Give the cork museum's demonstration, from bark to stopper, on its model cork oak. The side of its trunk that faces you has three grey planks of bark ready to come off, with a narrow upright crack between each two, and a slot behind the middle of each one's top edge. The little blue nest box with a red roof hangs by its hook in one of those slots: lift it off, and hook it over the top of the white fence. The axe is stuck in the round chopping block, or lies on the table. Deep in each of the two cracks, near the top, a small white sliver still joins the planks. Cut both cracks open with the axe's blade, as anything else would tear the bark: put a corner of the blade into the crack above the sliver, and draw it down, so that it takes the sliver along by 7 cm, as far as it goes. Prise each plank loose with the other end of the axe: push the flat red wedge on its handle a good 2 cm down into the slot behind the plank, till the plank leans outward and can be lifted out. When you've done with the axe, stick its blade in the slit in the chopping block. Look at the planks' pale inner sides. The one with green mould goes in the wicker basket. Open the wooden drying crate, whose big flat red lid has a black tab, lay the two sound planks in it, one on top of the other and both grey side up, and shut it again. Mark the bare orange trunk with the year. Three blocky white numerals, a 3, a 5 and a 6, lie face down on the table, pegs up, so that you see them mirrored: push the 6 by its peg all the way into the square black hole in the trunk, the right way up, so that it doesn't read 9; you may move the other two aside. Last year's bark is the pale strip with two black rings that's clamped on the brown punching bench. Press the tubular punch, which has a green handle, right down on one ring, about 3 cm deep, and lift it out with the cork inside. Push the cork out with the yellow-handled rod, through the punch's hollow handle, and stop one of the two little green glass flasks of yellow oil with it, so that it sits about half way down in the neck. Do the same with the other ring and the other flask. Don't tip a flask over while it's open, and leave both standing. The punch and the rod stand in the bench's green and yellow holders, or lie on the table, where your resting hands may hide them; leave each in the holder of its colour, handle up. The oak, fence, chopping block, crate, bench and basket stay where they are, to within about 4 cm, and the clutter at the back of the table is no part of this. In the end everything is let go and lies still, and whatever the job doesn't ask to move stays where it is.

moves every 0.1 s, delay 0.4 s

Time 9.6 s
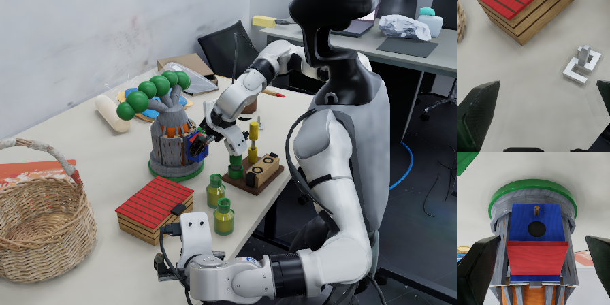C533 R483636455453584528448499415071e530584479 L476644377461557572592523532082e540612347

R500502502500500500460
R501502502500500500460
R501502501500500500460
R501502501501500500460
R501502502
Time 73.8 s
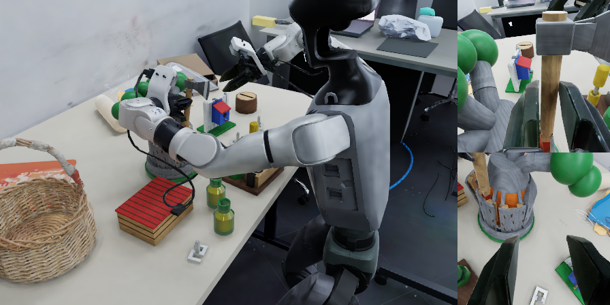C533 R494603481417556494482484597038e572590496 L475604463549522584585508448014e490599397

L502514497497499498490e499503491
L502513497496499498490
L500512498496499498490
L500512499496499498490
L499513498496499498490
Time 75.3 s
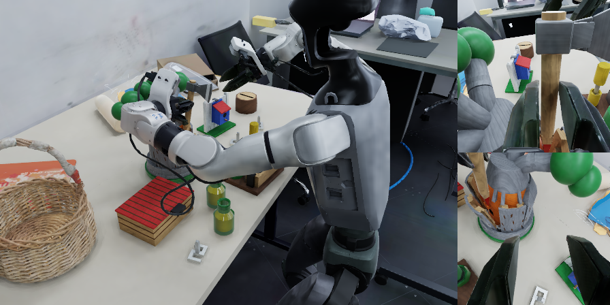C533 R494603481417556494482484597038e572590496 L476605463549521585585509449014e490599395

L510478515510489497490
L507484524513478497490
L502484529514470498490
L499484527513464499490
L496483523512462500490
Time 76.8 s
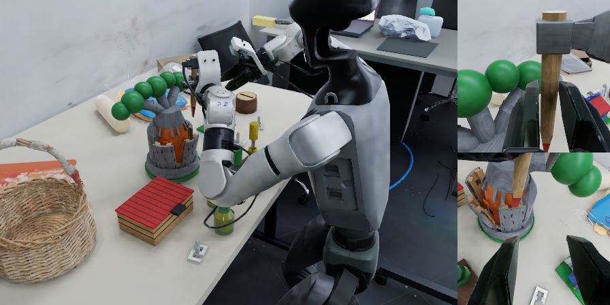C533 R494603481417556494482484597038e572590496 L476595474456506589589508544014e496614393

L498495499
L498494500
L498495500
L499496500
L499497500
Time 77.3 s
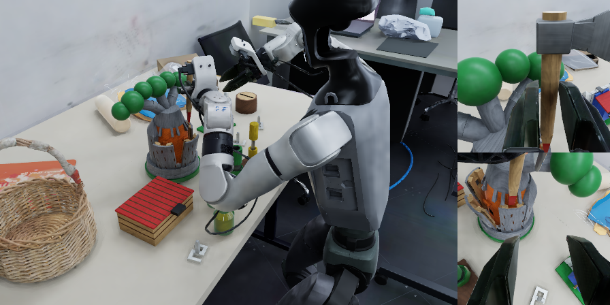C533 R494603481417556494482484597038e572590496 L474597472454506589589508546014e497615391

L500498500
L500498500
hold
hold
L500503499
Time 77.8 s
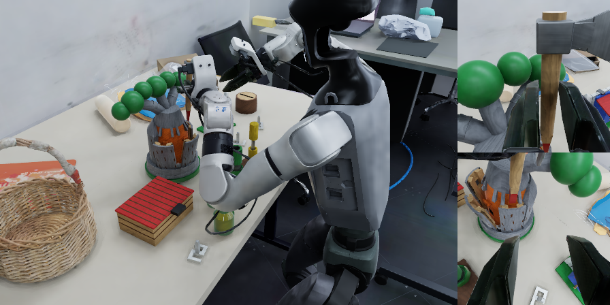C533 R494603481417556494482484597038e572590496 L473596472453504588588508546014e497615391

L500507499501500499490
L500510499
L500512500
L500515500
L500518500
L500520500
L500521500
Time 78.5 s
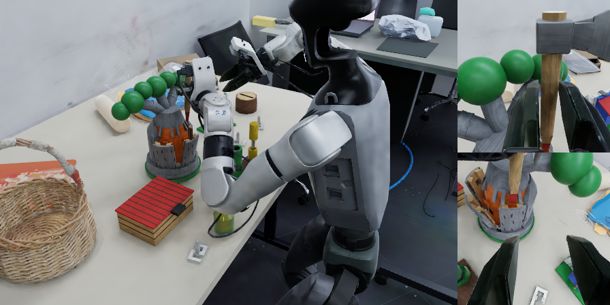C533 R494603481417556494482484597038e572590496 L473597472453503588588507547014e498616390

L504517502
L507517503
L506516503497500499490
L505516502496501498490
L505516502495502497490
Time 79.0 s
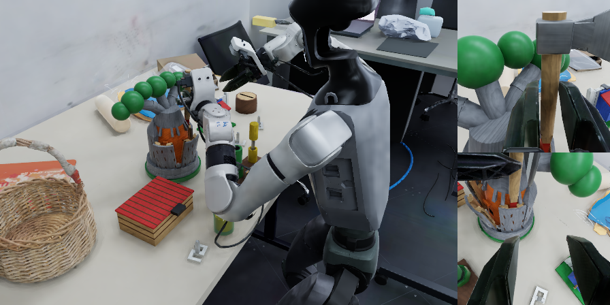C533 R494603481417556494482484597038e572590496 L472602472452501588588507547014e500619388

L505516502495502497490
L505516502495502497490
L505515502495502497490
L504515502496502498490
L503513501496501498490
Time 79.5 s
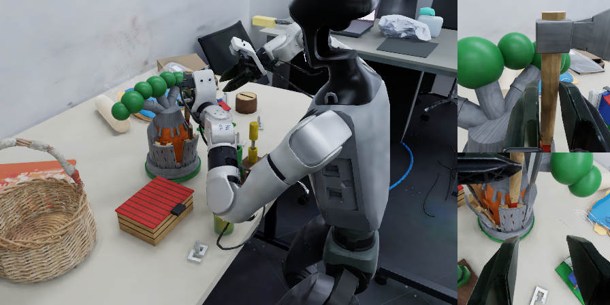C533 R494603481417556494482484597038e572590496 L472603472451499587587508549014e500620388

L503514500496503499490
L502517498496505499490
L502519499496505499490
L502522499496503498490
L503522501495501497490
L506522502494501497490
L505522502494501497490
L505522501493501497490
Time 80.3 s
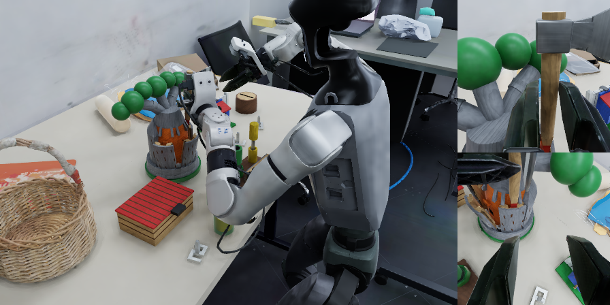C533 R494603481417556494482484597038e572590496 L473603472455496589589508546014e501620387

L504521501493501496490
L504521501493501496490
L503522501493501496490
L504522501493501496490
L504522501493501496490
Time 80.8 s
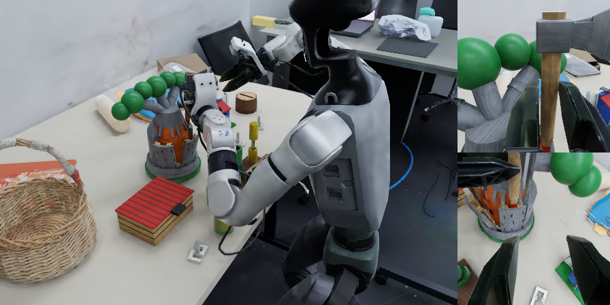C533 R494603481417556494482484597038e572590496 L473603472454494589588509546014e501620387

L504522501493501496490
L504522501493502496490
L504522501493502496490
L503515502493501497490
L502509502492501497490
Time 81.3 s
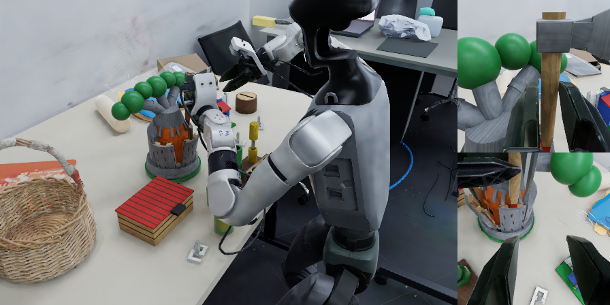C533 R494603481417556494482484597038e572590496 L473603472454495588588509547014e501620387

L500503502492501497490
L500497502494501496490
L500502500497501497490
L501508498
L501512497
L502517497
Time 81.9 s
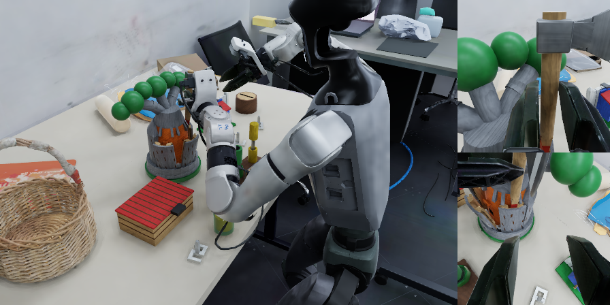C533 R494603481417556494482484597038e572590496 L473603473454501589588511546014e500619388

L502521497497501499490
L502524497496501499490
L501522498495500498490
L501521499494500498490
L500521499493500497490
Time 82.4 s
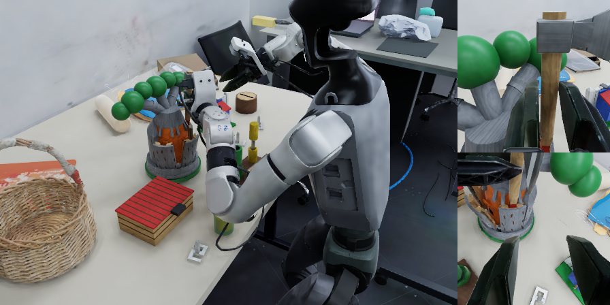C533 R494603481417556494482484597038e572590496 L473603472454499589588509546014e500619388

L500521499493500497490
L500521499493500497490
L500521499493500497490
L500521499493500497490
L500521499493500497490
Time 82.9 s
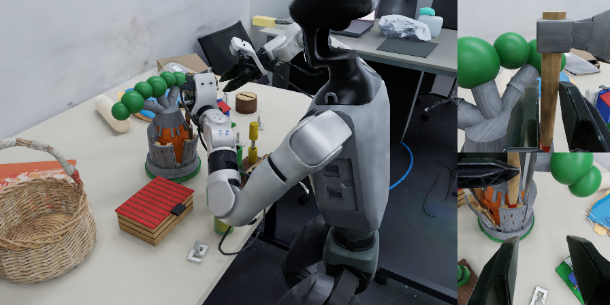C533 R494603481417556494482484597038e572590496 L473603472454496589588509546014e501620387

L501515502492500498490
L502508504491500499490
L501502505491499499490
L502497505492499499490
L502502502495500499490
L501509499
L501513496
L502519496
L502523496497501499490
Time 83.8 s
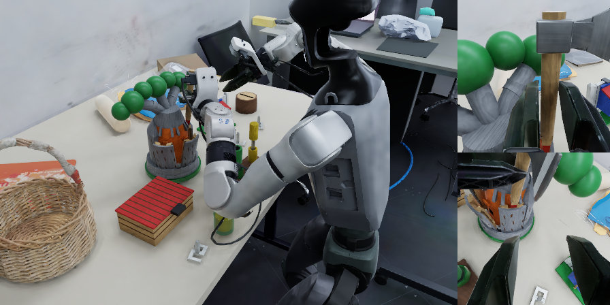C533 R494603481417556494482484597038e572590496 L474603474453504588588515546014e499618390

L502527496496500499490
L501526496494500498490
L501525498493500498490
L500524498492500497490
L500524498492500497490
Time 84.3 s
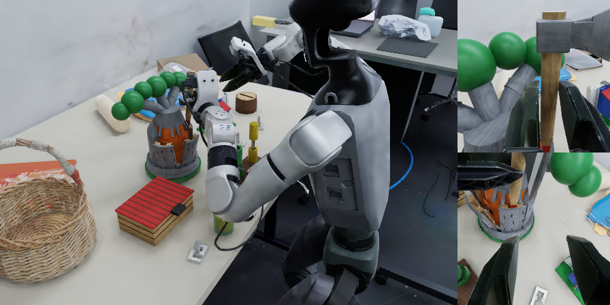C533 R494603481417556494482484597038e572590496 L474603472454498589588513546014e500619388

L500525498492500496490
L500524498492500496490
L500524498492500496490
L500524498492500496490
L499528498491500495490
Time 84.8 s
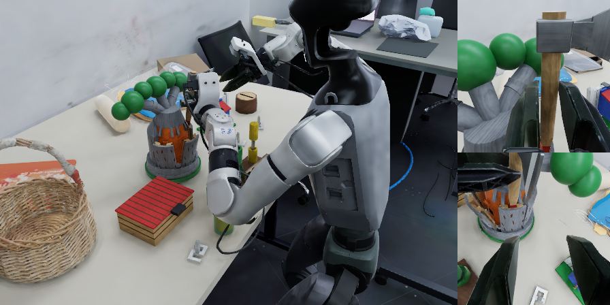C533 R494603481417556494482484597038e572590496 L474603472454496589588514546014e501620387

L498532497491500494490
L497536496490500493490
L497539496489500493490
L498539497488500493490
L498537497488500494490
L498537497488499494490
L498537497488499494490
L498537496488499494490
L499535496488499494490
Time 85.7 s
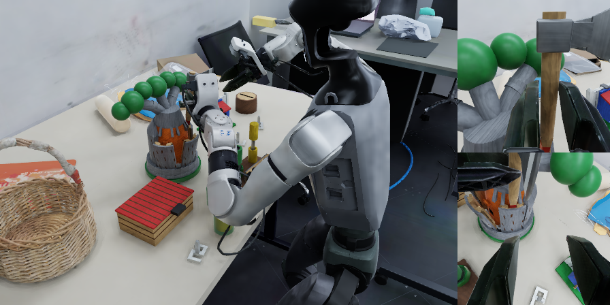C533 R494603481417556494482484597038e572590496 L474603472455495589588512546014e501620387

L499534496489499494490
L499534496489499495490
L499533497489500495490
L502532498488500497490
L505531500488500499490
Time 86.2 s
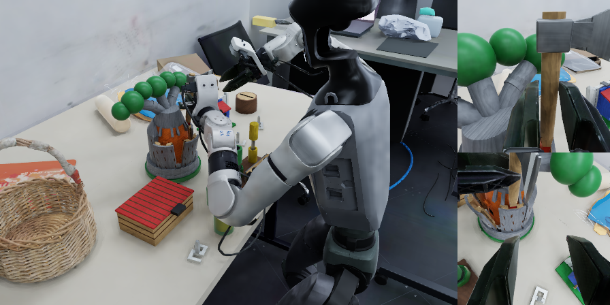C533 R494603481417556494482484597038e572590496 L474604472455496589588512546014e501620387

L507530501488499501490
L509529502488500502490
L510527502488500502490
L510525503489501502490
L508526502490501500490
L506526501491501498490
L505526500491501497490
L504526500491501497490
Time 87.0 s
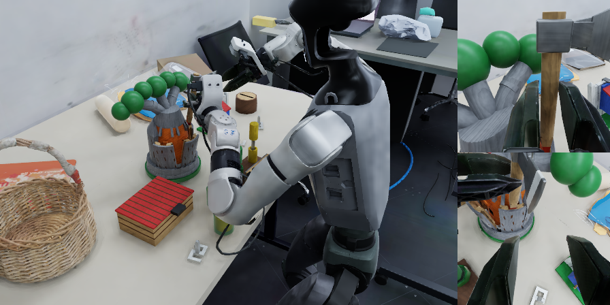C533 R494603481417556494482484597038e572590496 L476605473453496588586520547014e501620388

L504526500491501497490
L504526500491502496490
L504525500491502496490
L504525500491502496490
L502523498494502495490
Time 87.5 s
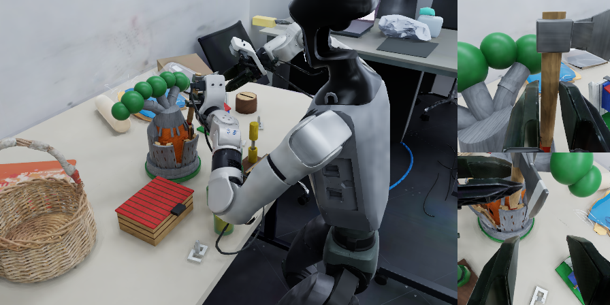C533 R494603481417556494482484597038e572590496 L476605473452496588585522547014e501620388

L501520496497502494490
L499518495500503493490
L498515494501502493490
L497513494502502494490
L496511494502502494490
L497512496500501495490
L498513499497501496490
L499514499496500497490
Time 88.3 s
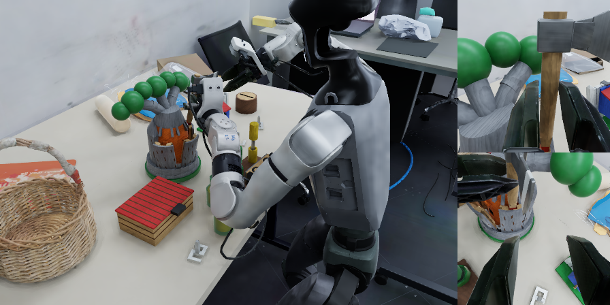C533 R494603481417556494482484597038e572590496 L476605472454492588587516547014e502621386

L499514500496500497490
L499513500496500497490
L499514500496500497490
L499514500496500497490
L500513500496500497490
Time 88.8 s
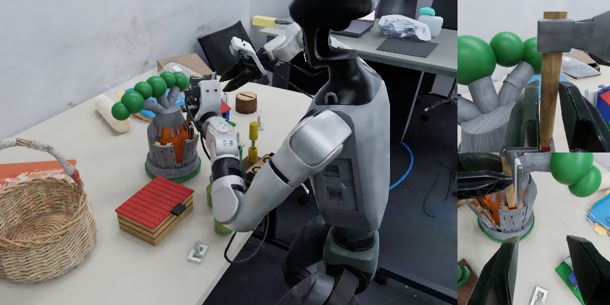C533 R494603481417556494482484597038e572590496 L475605471455489589588513546014e503622385

L500509502494500497490
L499506505493500498490
L502506506492499500490
L505505506493499502490
L509507506493499505490
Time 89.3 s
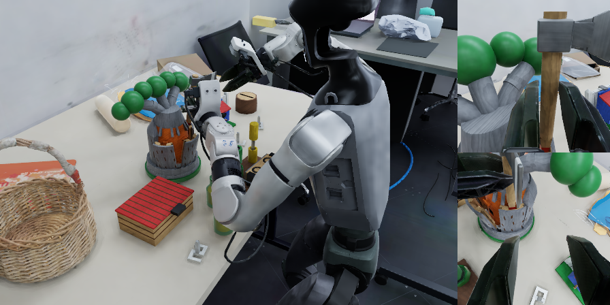C533 R494603481417556494482484597038e572590496 L475605471456489589588513546014e503622385

L512508506493500507490
L514508506493500509490
L515509507492501509490
L512507505494502506490
L508506503496502501490
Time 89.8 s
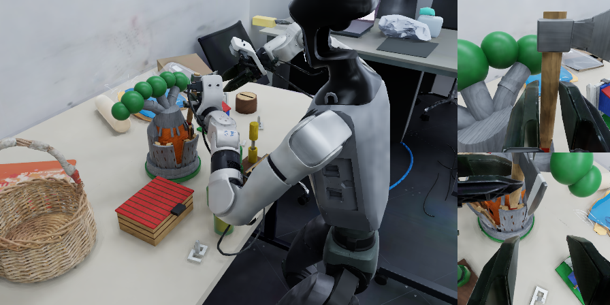C533 R494603481417556494482484597038e572590496 L476605473454495589586520546014e501620388

L506505501
L504505501
L504505500
L504505500
L504505501
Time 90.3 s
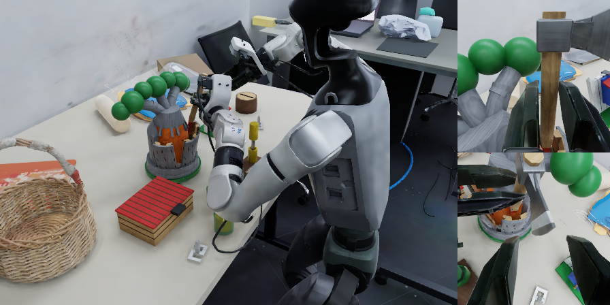C533 R494603481417556494482484597038e572590496 L479606475454496588583532545014e500619389

L503504501
L503504500
L500496499501501496490
L496488498503500493490
L498477498503500493490
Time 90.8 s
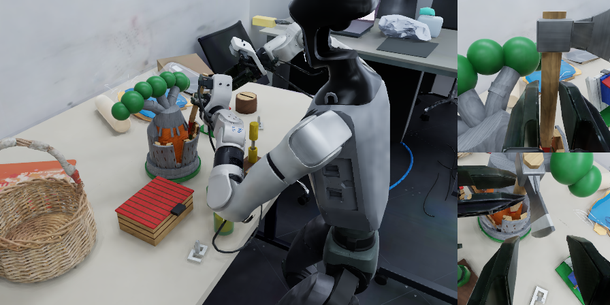C533 R494603481417556494482484597038e572590496 L479606475454497589583532545014e500619389

L501467500504500494490
L507461502505500498490
L513463505505501499490
L506472491505501505490
L502482478506504508490
L503486470506506513490
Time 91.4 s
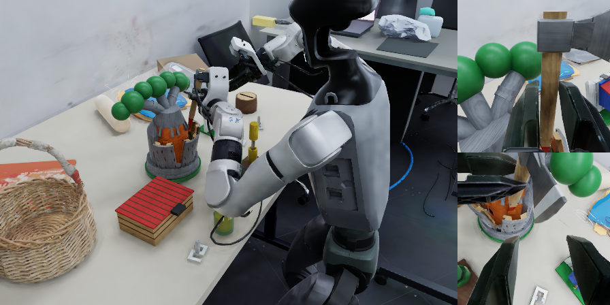C533 R494603481417556494482484597038e572590496 L479601475454501589586525544014e499618390

L507482470507508517490
L509479473506508521490
L509481477504508522490
L508482481503507525490
L507485484502506526490
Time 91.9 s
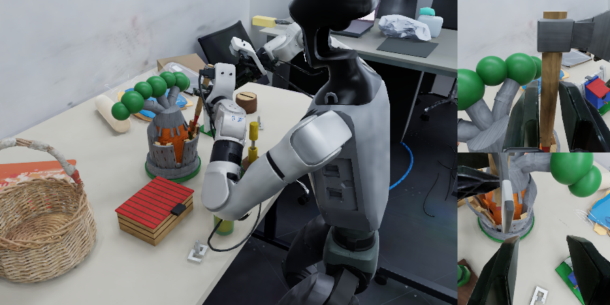C533 R494603481417556494482484597038e572590496 L484598470462499592588531537014e498616385

L505487487501505528490
L506489489499505528490
L504491490499504528490
L502494491498503527490
L502495491497503529490
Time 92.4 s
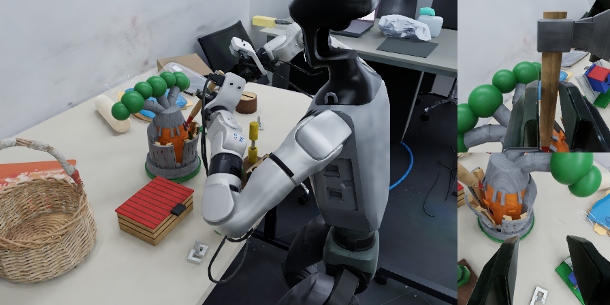C533 R494603481417556494482484597038e572590496 L487596461475493596578557525014e499612372

L502496491496504532490
L503497491495505536490
L503497492495505538490
R495499493494496503500 L504499492494505540490
R490498487489491505500 L504500492493506541490
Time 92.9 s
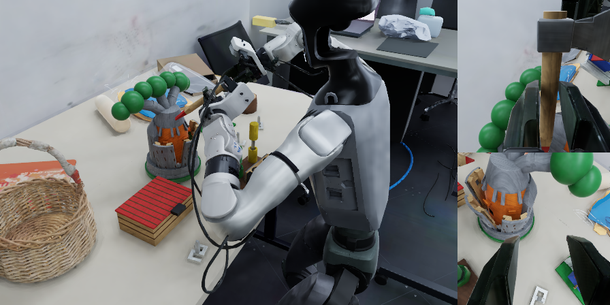C533 R494603481417556494482484597038e572590496 L489597457484494599552584513014e499606365

R487495478480484506500 L504501492493507541490
R488493472475479505500 L504502493492507541490
R493491467471475501505 L503504493492507541490
R497486466471473498505 L503504493492507541490
R503481467471473493500 L503505493491509541490
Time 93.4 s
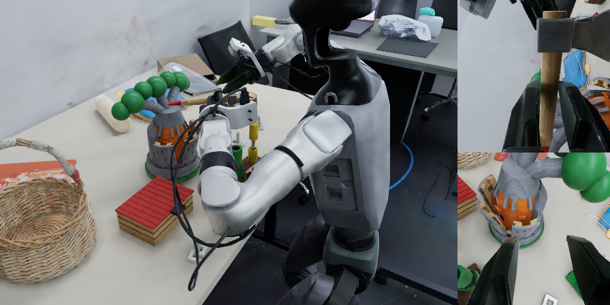C533 R492603477417553482475493597038e571592496 L492598454494502600502600498014e499598361

R507480468472473489500 L503505494491509540490e501493498
R510483474478477487500 L501506494490509539490e500494499
R511486479482481488500 L500504494491509539490
R508493488489489492500 L499502495493508534490
R504497493494495496500 L497501495494506527490
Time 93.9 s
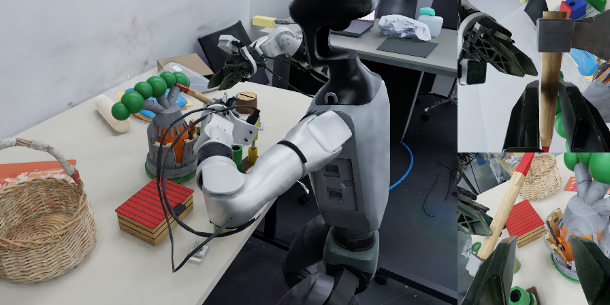C533 R490596464434535434442531575042e563595495 L495603451501517599446583486014e499593360

R502498496498497499500 L497499497497503516490
R502497496 L497497498499501509490
R502497497 L497496500501500504490
R501498497 L496495500501500503490
R501498497 L496495500
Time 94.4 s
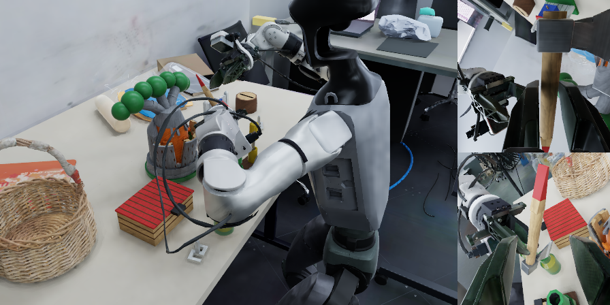C533 R492592459451528417435552556042e556592495 L497607449501531595414549485014e499590360

R501499498 L496495500
R501499498 L497495500
L497497500
L498498500
hold
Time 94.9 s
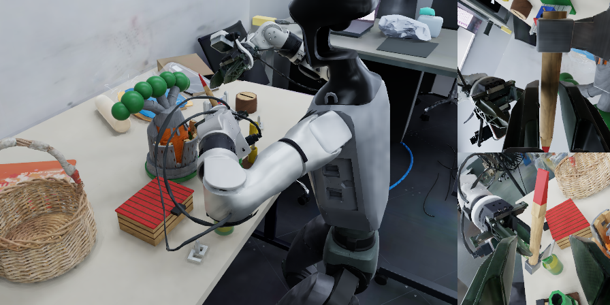C533 R493592458453528416434552555042e556592495 L497607449501532595412546486014e499590359

hold
hold
hold
R496502494
R493505487499501499500
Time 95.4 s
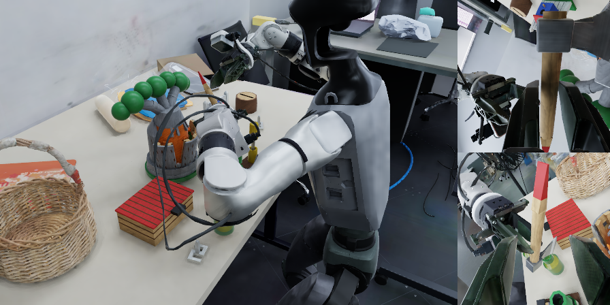C533 R493592458453528416434552554042e555592494 L496606449501531595412544486014e499590359

R491507483
R491507483
R490507484499502500500
R490507484
R493505490
R497503497
R499501501500501500460
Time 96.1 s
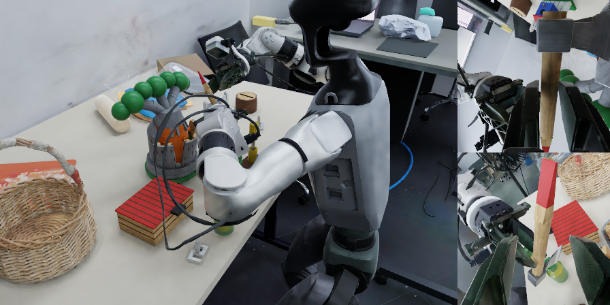C533 R490594451453527416434553554042e552595493 L496606449501531595412544486014e499590359

R499501501500501499460
R499501501500501499471
R500501500499500500487
R500501500500500500487
R500501500500500500487
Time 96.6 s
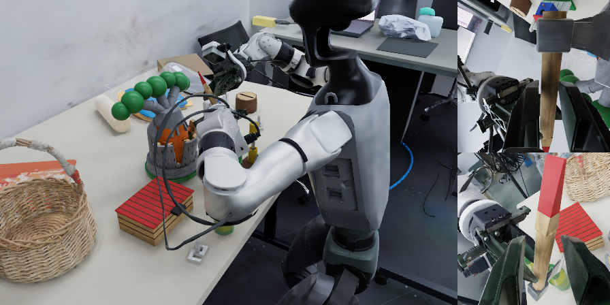C533 R488595448452527416435553554021e550597492 L496606449501531595412544486014e499590359

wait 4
L500500500500500500526
L500500500500500500526
L500501500500500500520
hold
hold
hold
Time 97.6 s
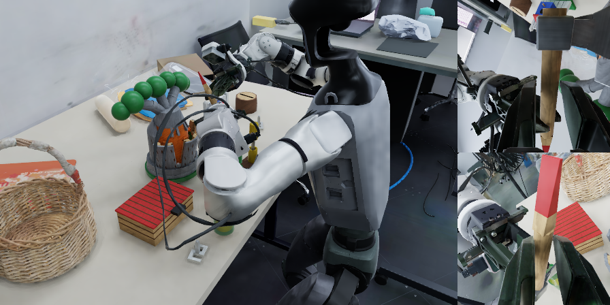C533 R488596448452527416435554554014e550597492 L496606449500531595411544486027e499590359

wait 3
L501497490
L501493481
R497493510496506503490 L501489475
R495488519491511506490 L505486477
R493479535484519512490 L504489486
R493470546479524516490 L504491497503501499500
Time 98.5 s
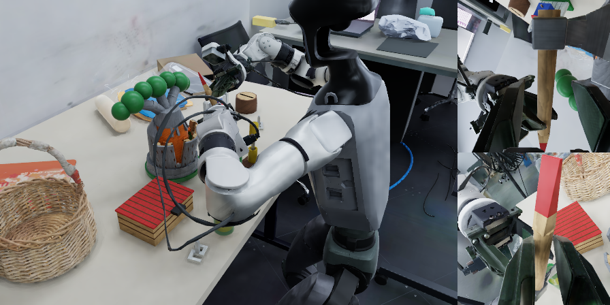C533 R488596448452527416435554554014e551598492 L495606446499532595411544484038e501588358

R494466555477529518490 L503494502503501498500
R497464557476530519490 L501498501
R500466559476530519490
R502469560476531518490e508532481
R504475562476532516490e501532477
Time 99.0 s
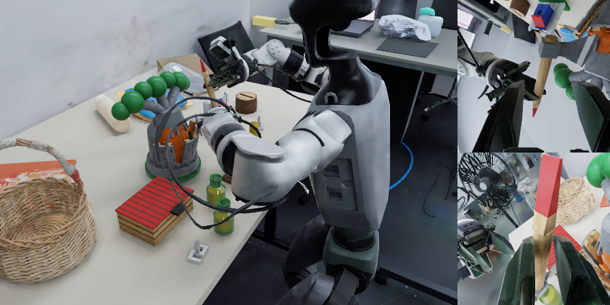C533 R486592462431506428444558559014e559604492 L496603439500532595411543485038e509576353

R506481562476532513490
R508491564478533509490
R508497562477533507490
R509505561476533504490
R510511559476533502490e480514477
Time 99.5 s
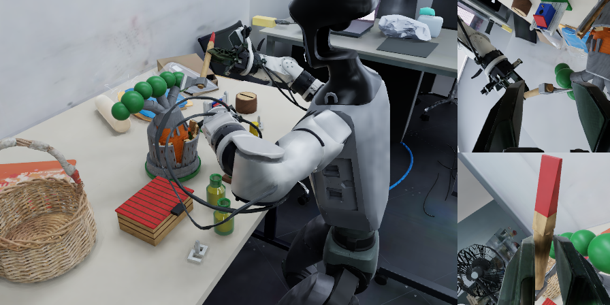C533 R486581488410466473457569558014e565617485 L497603439500531595411544486038e509576353

R512515555476532500490e478510478
R514517552476531499490
R517520548475530498490
R518523544474530498490
R521526537473529498490
